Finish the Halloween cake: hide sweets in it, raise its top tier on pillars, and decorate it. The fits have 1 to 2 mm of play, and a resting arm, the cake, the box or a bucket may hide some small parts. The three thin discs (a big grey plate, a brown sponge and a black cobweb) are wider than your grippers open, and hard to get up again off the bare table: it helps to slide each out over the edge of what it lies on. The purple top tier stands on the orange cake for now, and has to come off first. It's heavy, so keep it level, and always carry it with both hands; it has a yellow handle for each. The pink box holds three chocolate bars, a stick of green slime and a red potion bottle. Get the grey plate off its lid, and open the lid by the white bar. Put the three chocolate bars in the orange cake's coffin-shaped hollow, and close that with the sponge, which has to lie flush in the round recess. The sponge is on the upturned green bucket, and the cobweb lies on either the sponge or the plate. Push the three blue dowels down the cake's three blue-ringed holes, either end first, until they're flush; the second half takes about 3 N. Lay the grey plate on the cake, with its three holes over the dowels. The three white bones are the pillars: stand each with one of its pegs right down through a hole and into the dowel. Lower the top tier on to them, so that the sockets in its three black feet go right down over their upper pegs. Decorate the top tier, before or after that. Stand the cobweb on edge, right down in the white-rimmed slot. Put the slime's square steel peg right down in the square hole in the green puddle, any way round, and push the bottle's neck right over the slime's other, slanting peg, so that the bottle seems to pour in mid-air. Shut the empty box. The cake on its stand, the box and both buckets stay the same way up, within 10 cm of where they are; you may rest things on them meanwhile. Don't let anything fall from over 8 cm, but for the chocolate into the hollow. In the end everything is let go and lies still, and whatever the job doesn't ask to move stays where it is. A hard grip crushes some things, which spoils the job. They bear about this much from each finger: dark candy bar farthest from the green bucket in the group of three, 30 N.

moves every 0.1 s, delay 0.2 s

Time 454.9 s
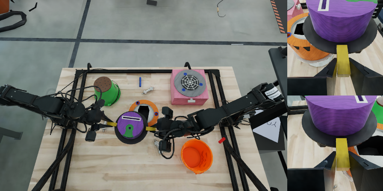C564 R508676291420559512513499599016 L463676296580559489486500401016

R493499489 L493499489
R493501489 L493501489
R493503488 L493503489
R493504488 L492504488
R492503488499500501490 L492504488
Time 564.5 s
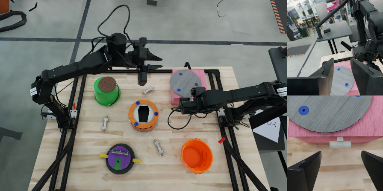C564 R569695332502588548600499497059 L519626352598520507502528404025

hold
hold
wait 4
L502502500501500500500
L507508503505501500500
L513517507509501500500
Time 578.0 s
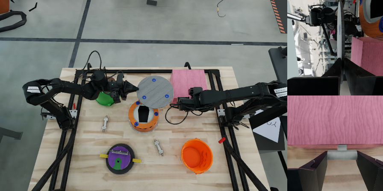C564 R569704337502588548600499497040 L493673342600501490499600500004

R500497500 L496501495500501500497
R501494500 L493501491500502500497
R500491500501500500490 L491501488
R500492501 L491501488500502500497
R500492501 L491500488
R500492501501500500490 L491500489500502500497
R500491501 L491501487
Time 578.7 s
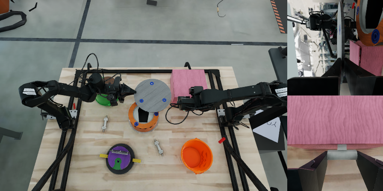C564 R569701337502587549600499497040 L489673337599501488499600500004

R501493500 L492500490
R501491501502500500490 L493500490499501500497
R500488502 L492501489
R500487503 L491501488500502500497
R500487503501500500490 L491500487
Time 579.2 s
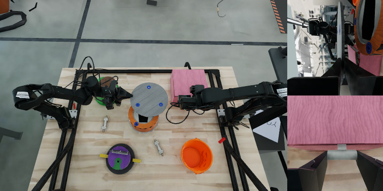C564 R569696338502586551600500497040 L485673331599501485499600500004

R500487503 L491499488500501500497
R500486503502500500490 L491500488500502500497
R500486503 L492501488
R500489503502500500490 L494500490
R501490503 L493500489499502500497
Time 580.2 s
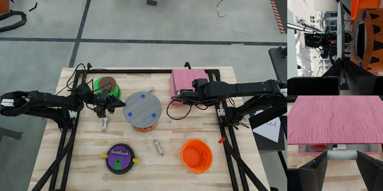C564 R569684341502584554600500497040 L477673319598501481499600500004

R501487506 L492499487500502500497
R500490505 L493499491
R500490505501500500490 L493499490
R501489507502500500490 L492499488500501500497
R501488508 L491499488
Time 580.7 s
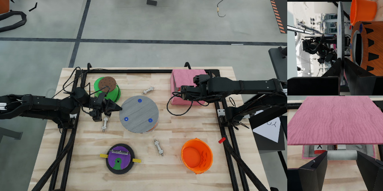C564 R569679343502583555600500497040 L473673313598501478499600500004

R501488508502500500490 L491499488500502500497
R500488508 L491499488
R500488507502500500490 L491500487
R501489507 L491499487499502500497
R500490506502500500490 L493499491
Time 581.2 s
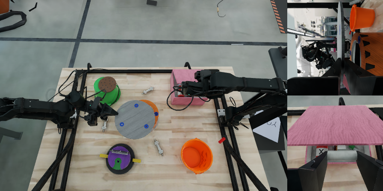C564 R569673346502582557600500497040 L468673307597501476499600501004

R501491507 L493498491
R500490508502500500490 L492498489
R500489509 L491498488500501500497
R500490509502500500490 L491499489
R501490510 L491498489500502500497
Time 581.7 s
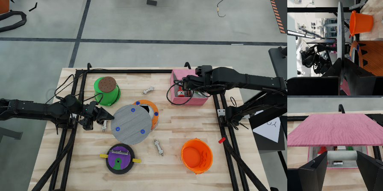C564 R569669350502581559600500497040 L464672302597501475499600500004

R500490509502500500490 L491497488
R500490509 L491498489
R501492508 L492498490499501500497
R500492508502500500490 L492499491
R500492510 L491497490500502500497
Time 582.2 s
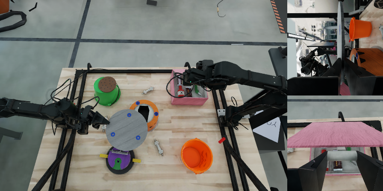C564 R569664354502579561600500497040 L460671296596501473499600501004

R500491511 L490497490
R500491511502500500490 L490496490500501500497
R501492511 L489497489499502500497
R501492511 L490496490
R500492511502500500490 L490497490499501500497
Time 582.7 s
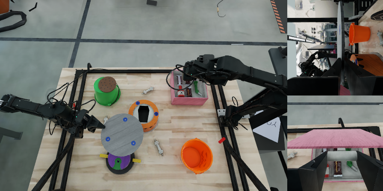C564 R569660359502577563600500497040 L455670291595501470499600501004

R500494508 L492497491
R500494509 L496499496
R500493512501500500490
R500492514502500500490
R501493514
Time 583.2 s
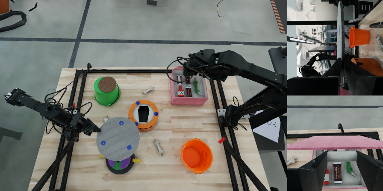C564 R569656364502576565600500497040 L452669288595501469499600501004

R500493514502500500490
R500493513
R501495511502500500490
R500495512
R501496513
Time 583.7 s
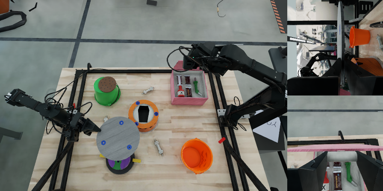C564 R570653370502574567600500497040 L452669288595501469499600501004

R501496514501500499490
R500496515502500500490
R500496515
R500495515502500500490
R501496512
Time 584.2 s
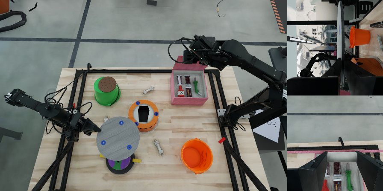C564 R570651377502572569600500497040 L452669288595501469500600501004

R500498512
R500499513501500500490
R500498515502500500490
R501498515
R501498515502500499490
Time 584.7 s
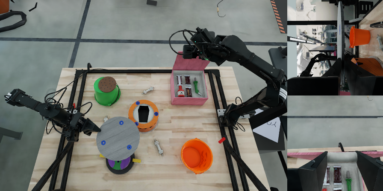C564 R570649384502570571600500497040 L452669288595501469500600501004

R500499515
R499499512
R500499511501500500490
R500500511
R501501512502500500490
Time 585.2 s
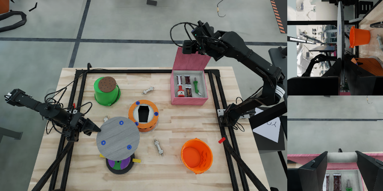C564 R570649390503569572600499497040 L452669288595501469500600501004

R500500510
R500500509
R500501508
R500501508
R500501507501500500490
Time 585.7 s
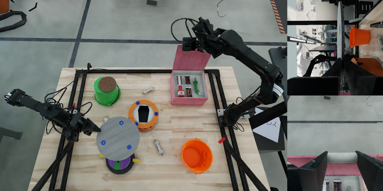C564 R570649395503568573600500497040 L452669288595501469500600501004

R500501505
R500501505
R500501504
R500501505
R500501505501500500490
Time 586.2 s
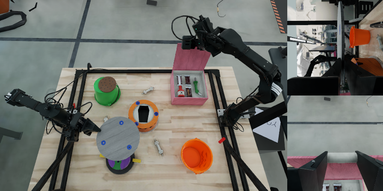C564 R570649398502567574600500497040 L452669288595501469500600501004

R500501505
R499502504
R500501505
R500501505
R500501505501500500490
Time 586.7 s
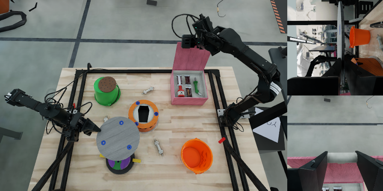C564 R570649400503566575600500497040 L452669288595501469500600501004

R500501505
R500501504
hold
hold
hold
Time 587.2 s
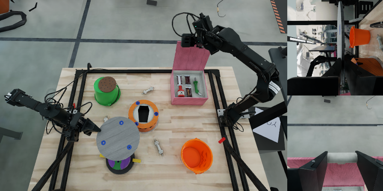C564 R570650402503566575600500497040 L452669288595501469500600501004

hold
hold
R500500500500500500521
R500500500500500500521
R500500500500500500519
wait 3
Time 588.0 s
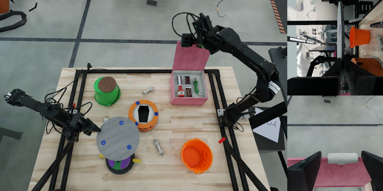C564 R570650402503566575600500497059 L452669288595501469500600501004

hold
R500497495
R500493490
R499490488
R501490490
R500497492499500500490
R501501494498500500490
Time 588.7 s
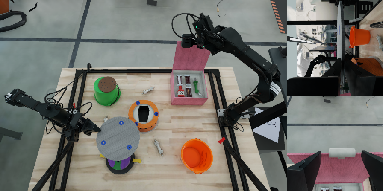C564 R570646398502566575600499497059 L452669288595501469500600501004

R500503495498500500494
R500503496
R500503496498500500500
R501503495
R501502496498500501500
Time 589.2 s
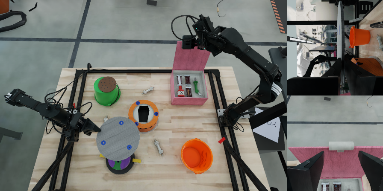C564 R570647396503568574600499497051 L452669288595501469500600501004

R500504496
R500503496498500500500
R500503496
R500502496498500500500
R500503495
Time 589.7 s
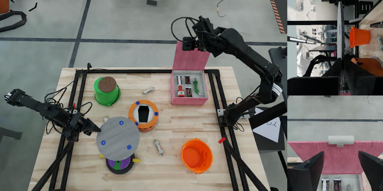C564 R570649394502570571600499497051 L452669288595501469500600501004

R501502496498500500500
R500502497
hold
hold
hold
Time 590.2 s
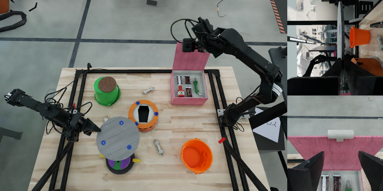C564 R570650392502572570600499498051 L452669288595501469500600501004

hold
R498508497498499500500
R493527487491498501500
R487551473483496502500
R487571459477496502500
R492580447473497501500
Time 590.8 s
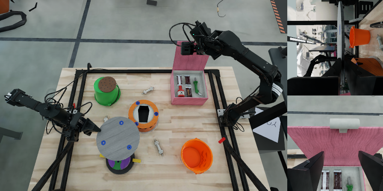C564 R568660387500579561600500500051 L452669288595501469500600501004

R499577440472499500500
R506568441473500498500
R509552449478501498500
R508531467487502498500
R503511486495501500500
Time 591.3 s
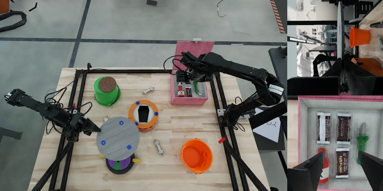C564 R568695360500598520600500501051 L452669288595501469500600501004

R500502497
hold
hold
hold
hold
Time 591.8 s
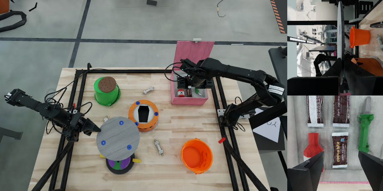C564 R569698357500599516600500500051 L452669288595501469500600501004

R500505499500500500491
R500511497500500500491
R501514496500500500494
R501515496
R500513496
R500513498
R500514499
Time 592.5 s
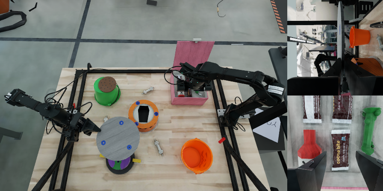C564 R569704355500599516600500501042 L452669288595501469500600501004

R500514500
R500514500
R500508500500500500479
R501504500500500499479
R500501500500500499487
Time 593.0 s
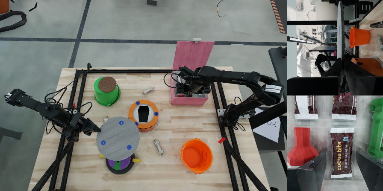C564 R569710355500599516600500501035 L452669288595501469500600501004

R500500500500500500495
R500500500500500500495
R501501500500500500495
R500500500500500500505
hold
R500494500
R500488500
R500485500
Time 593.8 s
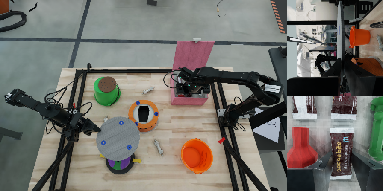C564 R569710355501599516600499501026 L452669288595501469500600501004

R500485500
R500487500
R500487500
R500486500
R500484500
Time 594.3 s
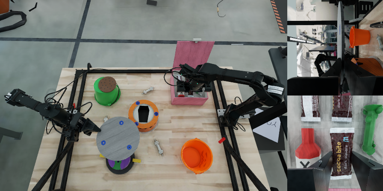C564 R569703355501599516600499501026 L452669288595501469500600501004

R500484499
R500487500
R500493500
hold
hold
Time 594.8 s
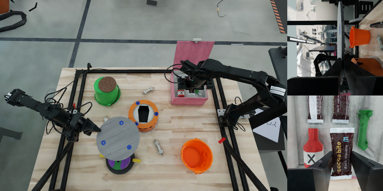C564 R569697355501599516600499501026 L452669288595501469500600501004

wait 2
R496496499
R484489497500501502500
R469479492500500503500
R457470485500500505500
R451465476500501506500
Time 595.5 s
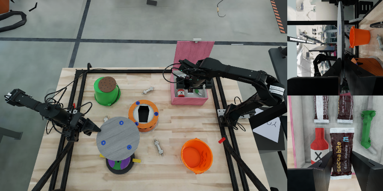C564 R563692354498599517600502500026 L452669288595501469500600501004

R450464470500501506500
R454466466499501505500
R462470466499501505500
R472478470499501504500
R483487480
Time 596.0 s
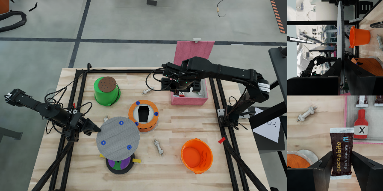C564 R539675339489598516599511499026 L452669288595501469500600501004

R494496493
hold
hold
hold
hold
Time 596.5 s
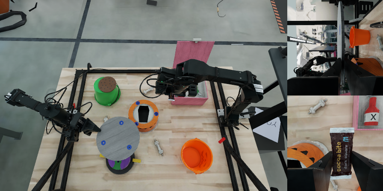C564 R535672334487598516599513498026 L452669288595501469500600501004

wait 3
R491500497500500501500
R470501489500501504500
R446504476500501506500
R432510464500501508500
R432514457500501509500
R443515458499501508500
